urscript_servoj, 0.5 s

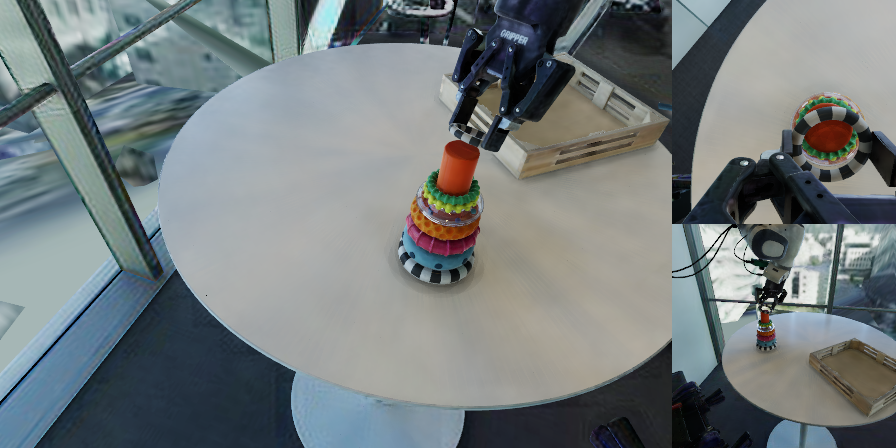R joints 7 17 0 -112 30 122 91, 578 161 210, -10 42 -90, 97 -15 -17, 60. Camera 285 501 500, 61 -34 -72, -49 -87 0
servoj([0.1149, 0.2881, 0.0053, -1.9535, 0.5231, 2.1259, 1.5909])
rq_move(82)

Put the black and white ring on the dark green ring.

servoj([0.1142, 0.3080, 0.0049, -1.9312, 0.5206, 2.1086, 1.5992])
rq_move(197)
